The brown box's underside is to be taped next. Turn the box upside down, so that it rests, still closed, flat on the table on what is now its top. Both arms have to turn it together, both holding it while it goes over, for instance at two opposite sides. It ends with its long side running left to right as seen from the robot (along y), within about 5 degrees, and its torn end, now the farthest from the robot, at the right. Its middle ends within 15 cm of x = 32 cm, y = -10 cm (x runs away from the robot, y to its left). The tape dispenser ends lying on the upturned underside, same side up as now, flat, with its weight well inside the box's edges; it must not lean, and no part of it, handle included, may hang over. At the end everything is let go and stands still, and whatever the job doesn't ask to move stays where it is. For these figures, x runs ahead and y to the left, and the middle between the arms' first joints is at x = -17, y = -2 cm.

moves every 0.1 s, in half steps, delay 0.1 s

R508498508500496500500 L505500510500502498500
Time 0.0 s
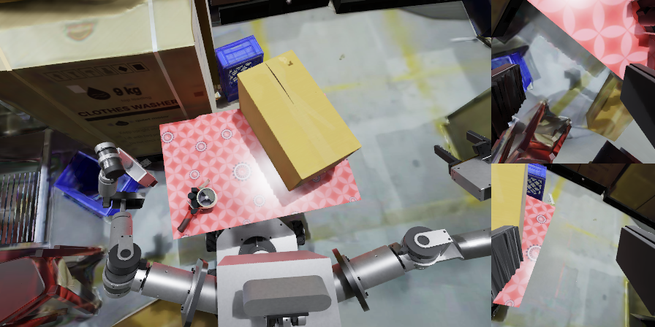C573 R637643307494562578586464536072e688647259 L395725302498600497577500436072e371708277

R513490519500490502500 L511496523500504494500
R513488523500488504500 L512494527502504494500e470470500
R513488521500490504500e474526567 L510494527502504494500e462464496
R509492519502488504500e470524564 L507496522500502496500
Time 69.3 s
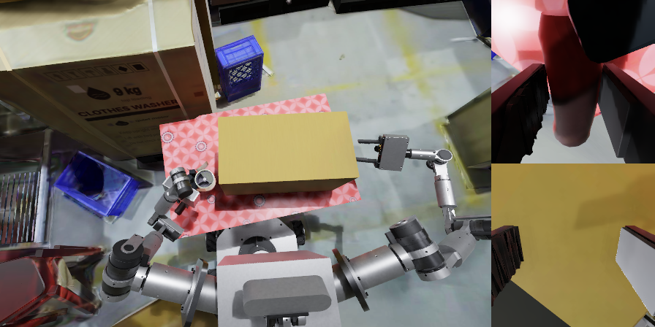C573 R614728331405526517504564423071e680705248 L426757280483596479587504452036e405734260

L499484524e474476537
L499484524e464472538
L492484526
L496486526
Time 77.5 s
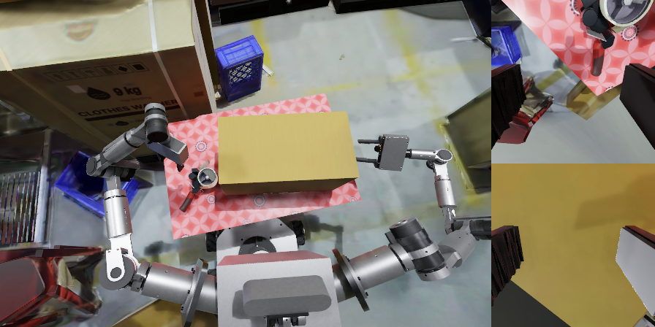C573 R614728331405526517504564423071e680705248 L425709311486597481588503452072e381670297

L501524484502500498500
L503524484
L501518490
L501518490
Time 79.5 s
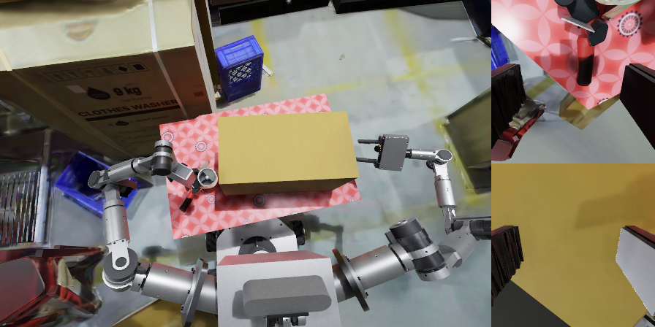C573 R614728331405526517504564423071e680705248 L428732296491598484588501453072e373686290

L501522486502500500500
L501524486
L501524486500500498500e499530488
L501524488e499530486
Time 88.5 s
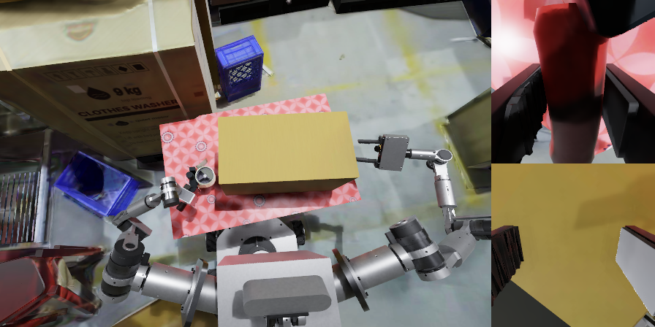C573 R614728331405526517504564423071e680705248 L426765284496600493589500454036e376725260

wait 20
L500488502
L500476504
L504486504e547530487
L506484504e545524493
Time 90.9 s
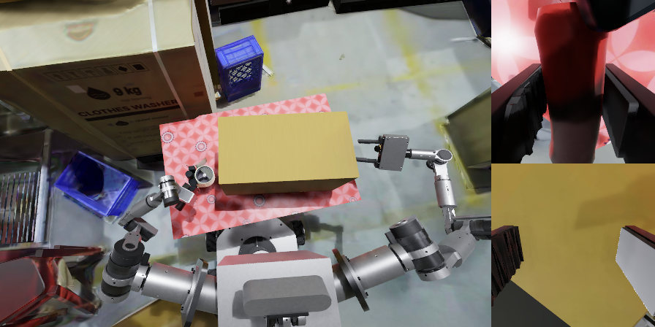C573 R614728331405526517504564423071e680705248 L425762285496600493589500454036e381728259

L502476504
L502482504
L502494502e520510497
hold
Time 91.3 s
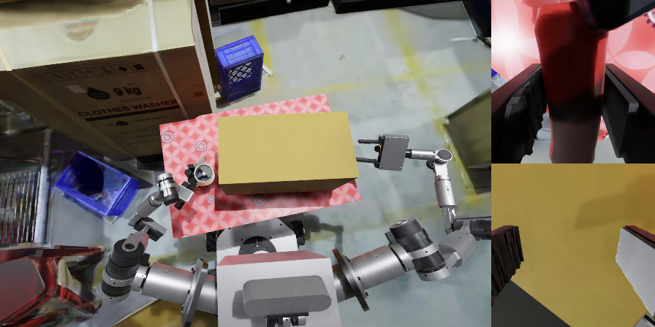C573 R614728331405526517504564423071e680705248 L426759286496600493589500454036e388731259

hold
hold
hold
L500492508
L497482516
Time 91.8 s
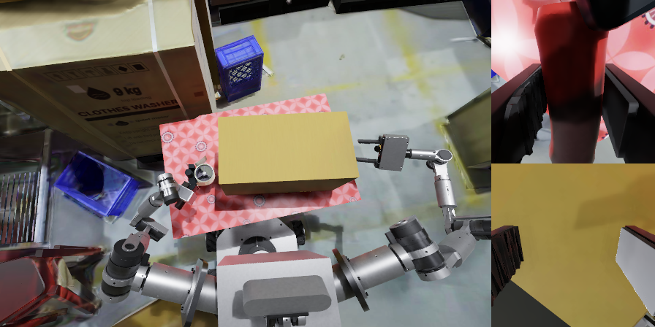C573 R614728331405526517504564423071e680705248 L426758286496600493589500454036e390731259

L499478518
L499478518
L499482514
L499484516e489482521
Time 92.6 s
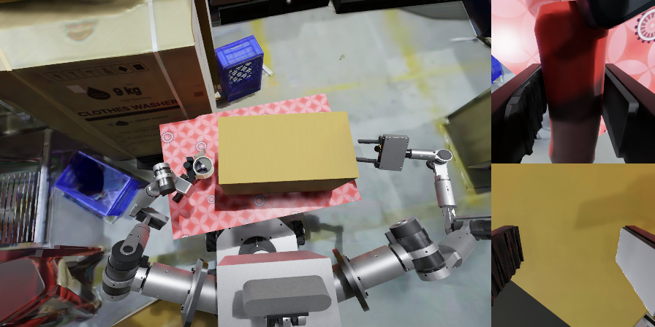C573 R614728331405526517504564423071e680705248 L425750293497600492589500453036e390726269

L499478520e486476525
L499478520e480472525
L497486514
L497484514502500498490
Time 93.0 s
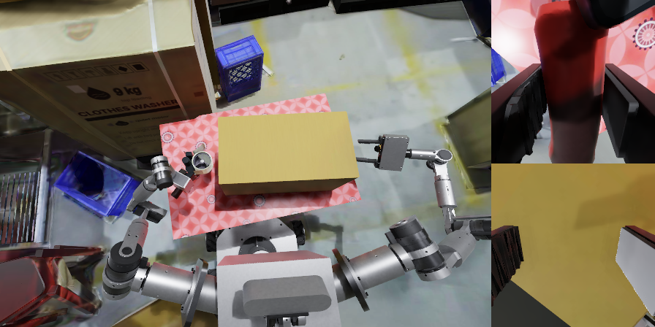C573 R614728331405526517504564423071e680705248 L425746297497600492588500453036e389722274

L497480516
L499478518504500498490
L499478518e481472521
L499478518e477468521
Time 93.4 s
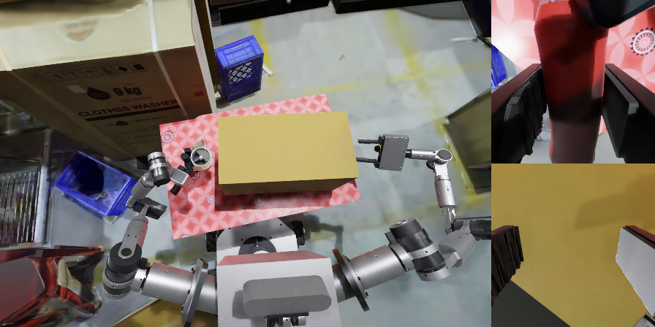C573 R614728331405526517504564423071e680705248 L425742300498600494588499453036e388719277

L495478520502500500490
L497478518
L499484514
L499482514504500498490e485478513
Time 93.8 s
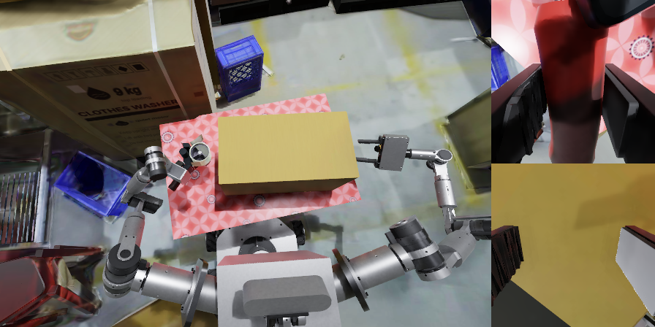C573 R614728331405526517504564423071e680705248 L424738304498600495588499453036e386714281

L499478514e483474513
L497476516
L499476516502500500490
L497476516504500498490
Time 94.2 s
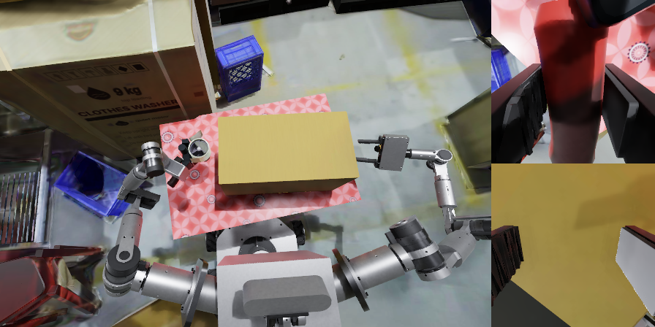C573 R614728331405526517504564423071e680705248 L424733307499600497588500453036e384708284

L499476516e487474513
L499478516e485470513
L497482514
L497480512502498498490
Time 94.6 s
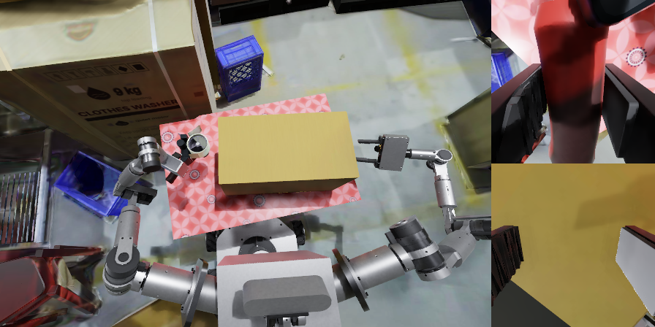C573 R614728331405526517504564423071e680705248 L424729310500600498588499453036e383704287

L499478512
L499474514504500498490
L499474514
L499476514e489470511
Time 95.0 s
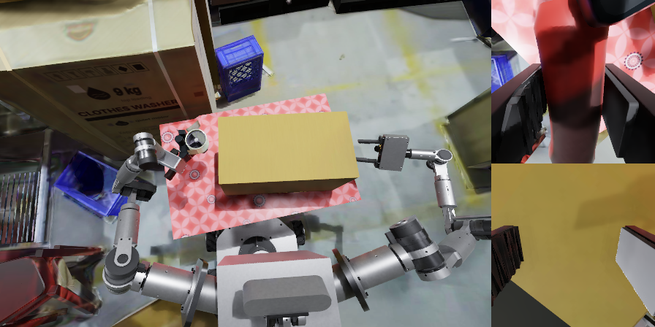C573 R614728331405526517504564423071e680705248 L423723313501600500588499453036e383700289

L499476514502500500490e485468509
L495474514
L499480510502500498490
L500482508
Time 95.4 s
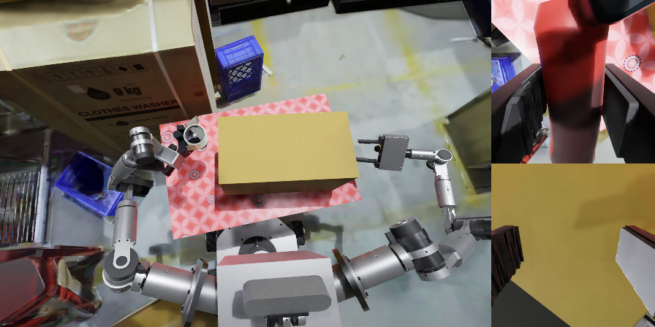C573 R614728331405526517504564423071e680705248 L423719315501600501588500453036e382696291

L499476510502500498490
L499472512
L499474510504500500490e492472508
L499474510e490470507
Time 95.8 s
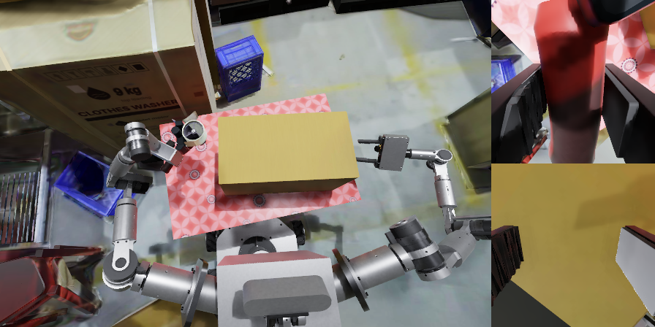C573 R614728331405526517504564423071e680705248 L423714317502600503588499453036e382692293

L497474510502500498490
L499472512
L500480508
L500480506502500500490
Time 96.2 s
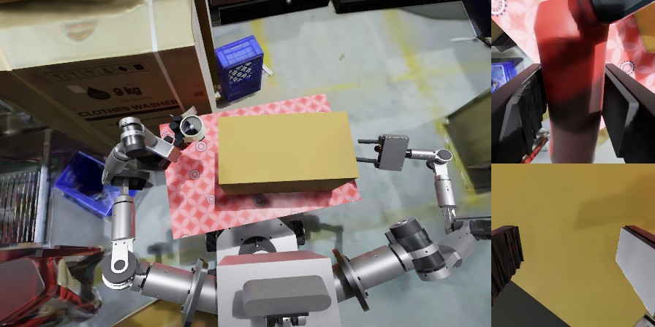C573 R614728331405526517504564423071e680705248 L423709319503600504588499453036e381687295

L500476508504500498490
L499472510e492470506
L500472508e490468505
L498470508502498500490
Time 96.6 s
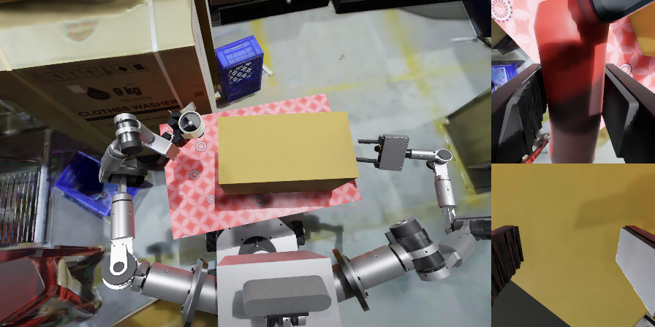C573 R614728331405526517504564423071e680705248 L423703321504600506588499453036e381682296

L500472508
L500474508502500498490
L500480506
L500480504
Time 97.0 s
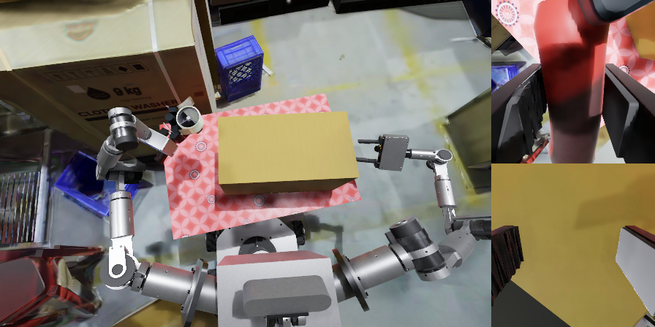C573 R614728331405526517504564423071e680705248 L422698322504600507588499453036e381678297

L502474504502500498490e492472502
L502472506e490470501
L498470506504500500490
L500472506
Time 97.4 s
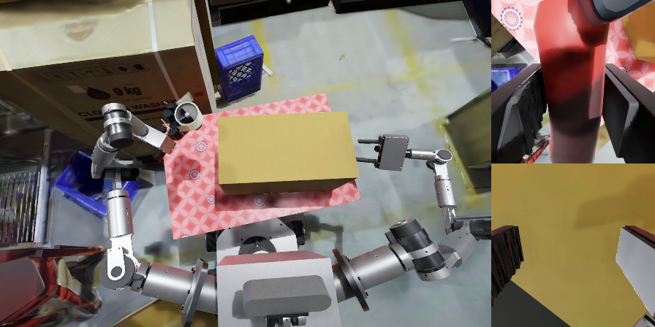C573 R614728331405526517504564423071e680705248 L422692324505599509588500453036e381673298

L500482504
L500494502
hold
hold
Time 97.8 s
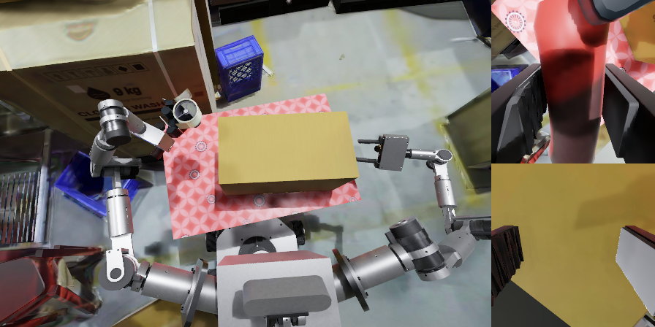C573 R614728331405526517504564423071e680705248 L422690324505599509588500453036e382671298

hold
L512500501500504500490
L524500499500508500490
L528500500500508500490
L528500502500508500490
L524500501500508500490
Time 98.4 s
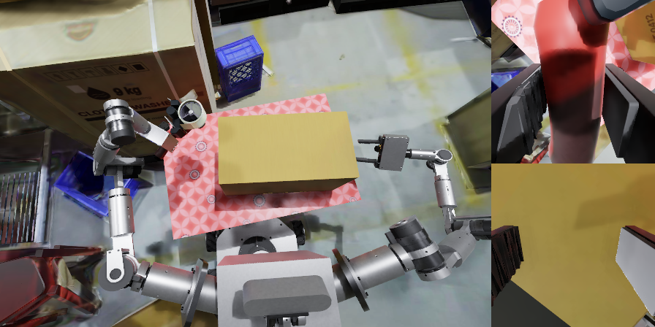C573 R614728331405526517504564423071e680705248 L427690324506599509586500449036e384670299

L524500499500508502490
L526500500500510502490
L530498502500510500490e512488505
L530500502498508500490e514488505
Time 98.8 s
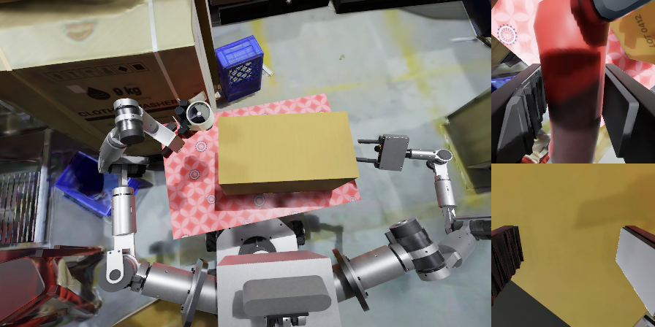C573 R614728331405526517504564423071e680705248 L432690324505599509582500443036e388669301

L526500500498510502490
L526500500500510500490
L528500500500510500490
L526500502500508502490
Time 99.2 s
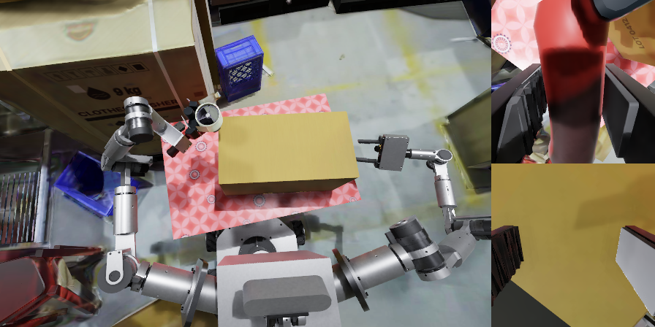C573 R614728331405526517504564423071e680705248 L438690324506600507578500437036e392668302

L526498502500508500490
L528498500500508500490
L528500500500508502490
L528500500500510502490
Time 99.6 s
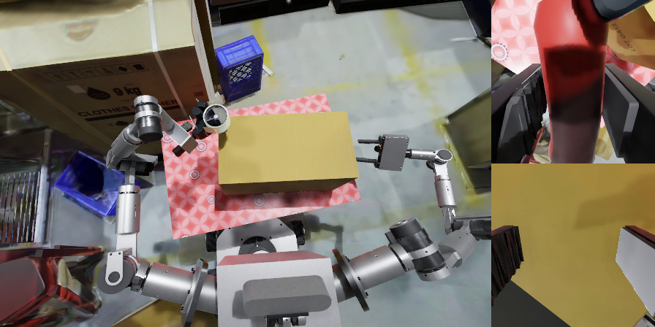C573 R614728331405526517504564423071e680705248 L444690325506600507574501433036e396667303

L526500502498510500490
L528500502498510500490
L528500500500508500490
L526500500500508500490
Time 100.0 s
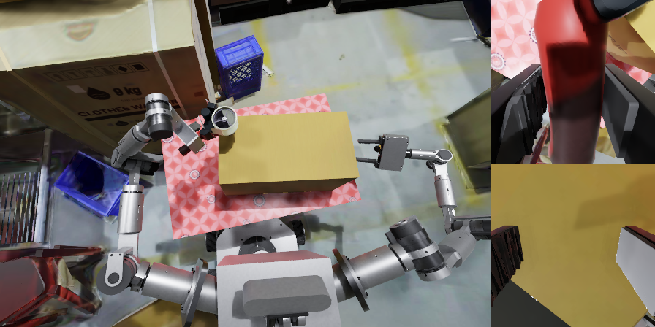C573 R614728331405526517504564423071e680705248 L450690325506600506569500428036e401666304

L524500501500508502490
L526500502500508502490
L530500500500510500490
L528500500498510500490
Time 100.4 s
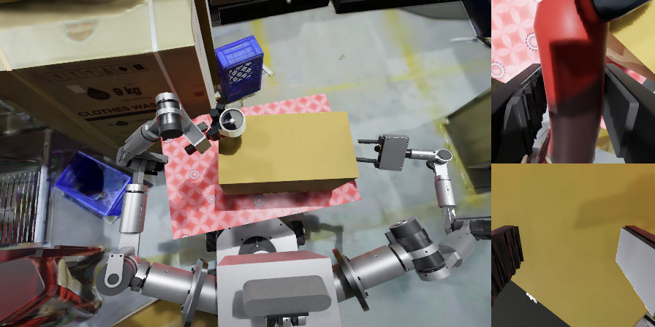C573 R614728331405526517504564423071e680705248 L455690325505600505564501423036e405665304

L528500500498510502490
L528500500500508502490
L528500500500508500490
L524500501500508500490
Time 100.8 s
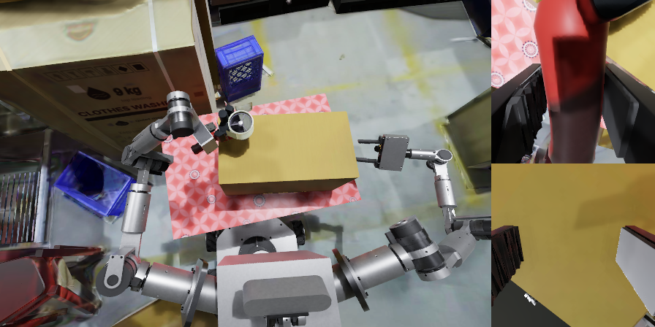C573 R614728331405526517504564423071e680705248 L461690325505600504558500419036e410663305

L524500501500508500490
L528500500498510500490
L530500500498510502490
L528500500500508502490
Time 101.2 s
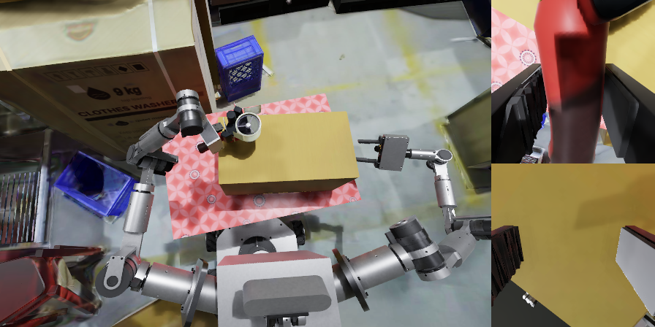C573 R614728331405526517504564423071e680705248 L467690325505600503553500415036e415662305

L528500500500510500490
L528500502500510500490
L526500502500508502490
L524500499500508502490
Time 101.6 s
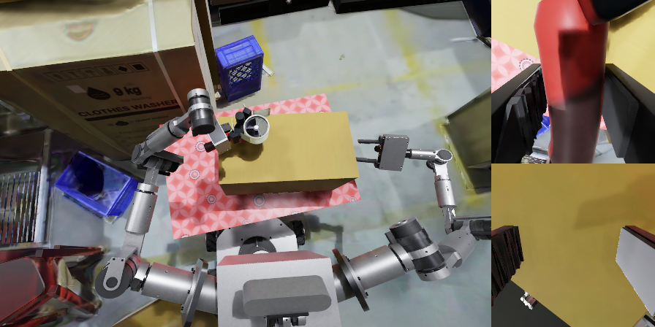C573 R614728331405526517504564423071e680705248 L473690326505600503547500411036e420660304

L524500499500508500490
L528500500500508500490
L528500500498510500490
L528500500498510502490
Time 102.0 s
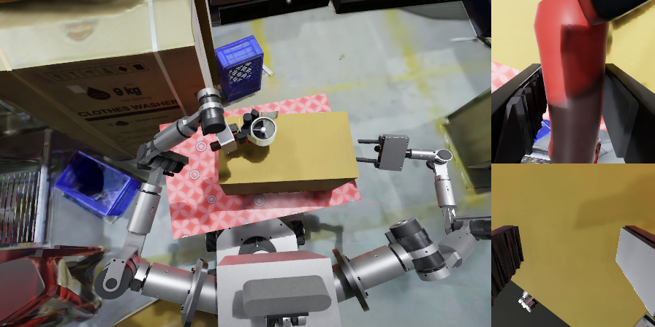C573 R614728331405526517504564423071e680705248 L478690326505600502541500409036e424659304

L528500502500508502490
L528502502500508500490
L528502500500510500490
L526500500500508500490
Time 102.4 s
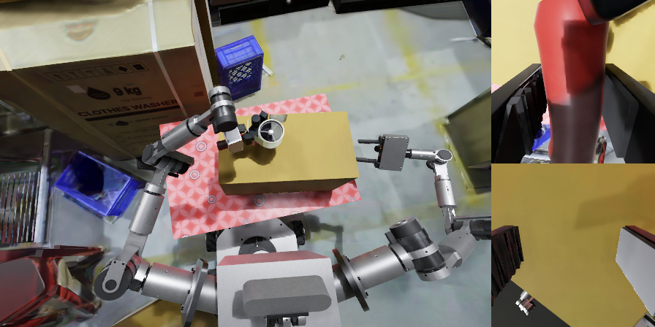C573 R614728331405526517504564423071e680705248 L485691326504600501534500406036e430657303

L524506499
L524512499500502502490
L524514499
L522512499
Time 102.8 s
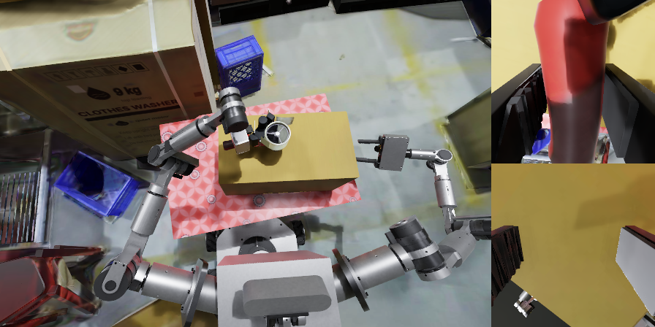C573 R614728331405526517504564423071e680705248 L490693326503600501531500405036e434656301

L520512499
L518512501
L516510501
L516508499
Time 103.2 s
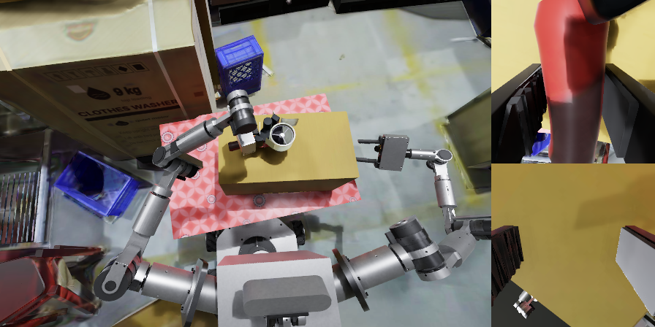C573 R614728331405526517504564423071e680705248 L494695326503600501532500405036e438657300

L514508499500502500490
L508510500
L502512500
L502512500
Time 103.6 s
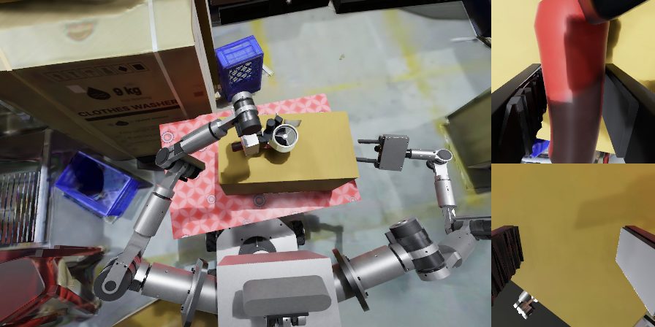C573 R614728331405526517504564423071e680705248 L496697326503600501530500405036e439657300

L502510500
L500510500
L500510500
L502508500
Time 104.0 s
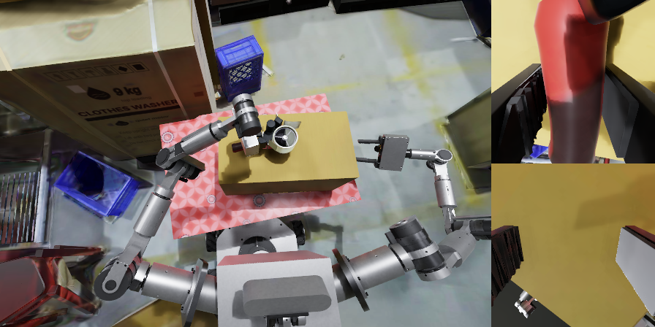C573 R614728331405526517504564423071e680705248 L497699326503600501530500405036e439659300

L502506500
L500506498
L500508498e490496503
L500506500e492492502
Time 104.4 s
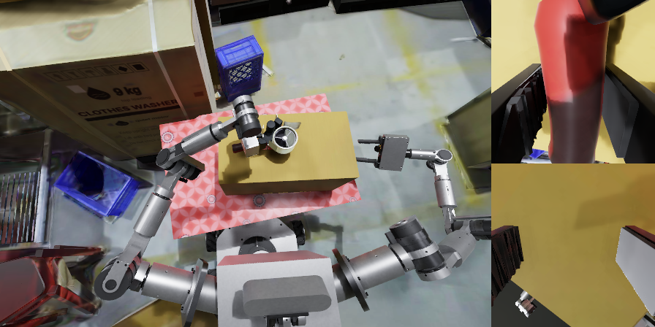C573 R614728331405526517504564423071e680705248 L497701326503600501530500405036e439659300

L498504502
L500504500
L500504500
L502504500
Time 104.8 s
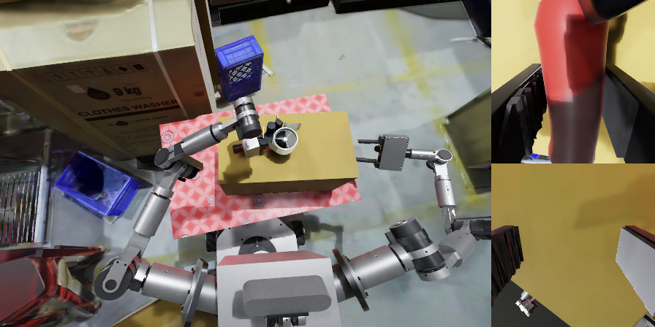C573 R614728331405526517504564423071e680705248 L497702326503600501530500405036e438659300

L500504500
L500504500
L500504500
L500504500
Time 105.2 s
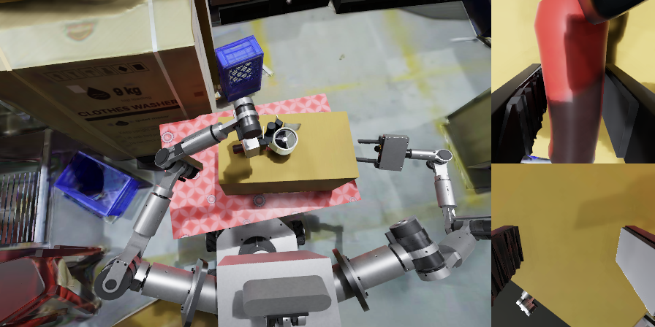C573 R614728331405526517504564423071e680705248 L497703326503600501530500405036e438660300

L500506500
L500506498
hold
L500500500500500500524
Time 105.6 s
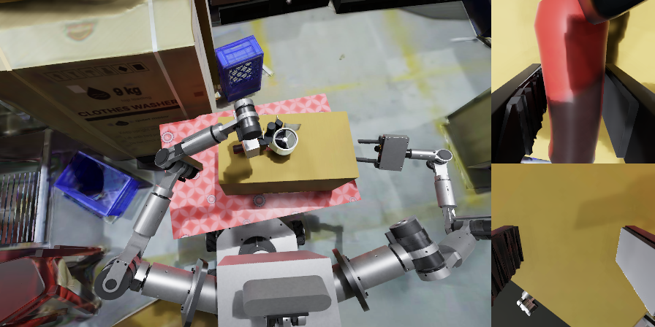C573 R614728331405526517504564423071e680705248 L497703326503600501530500405036e438660300

L500500500498500500524e494492502
L502500500498500500517e494492502
hold
hold
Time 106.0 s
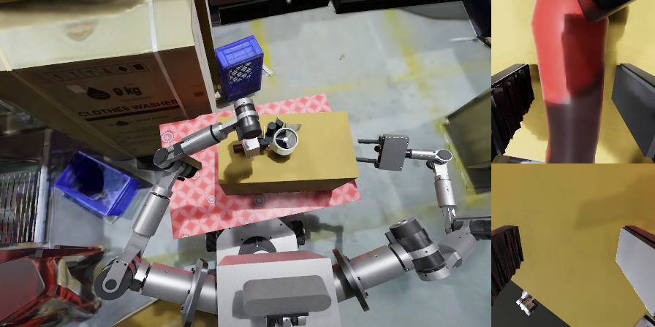C573 R614728331405526517504564423071e680705248 L498703326504600500530499405059e437659300

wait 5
L494490498
L488480495
L486476497
L486476497
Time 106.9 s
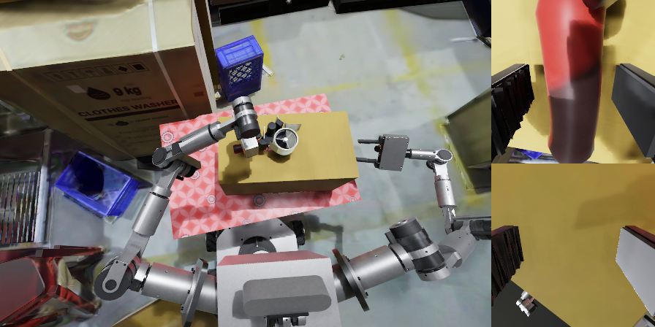C573 R614728331405526517504564423071e680705248 L496701325504600500530499404059e436658301

L490482497
L490482497
L486480495
L482478495
